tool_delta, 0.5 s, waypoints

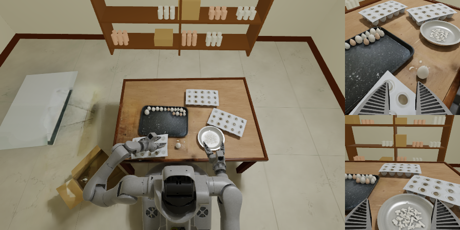R 271 1213 488, -2 35 94, 100 -1 2, 119. L -89 1247 517, 52 73 45, 65 0 -76, 53. Camera 1382, -1 86 51, 100 1 0

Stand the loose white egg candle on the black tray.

L514561571492474513501
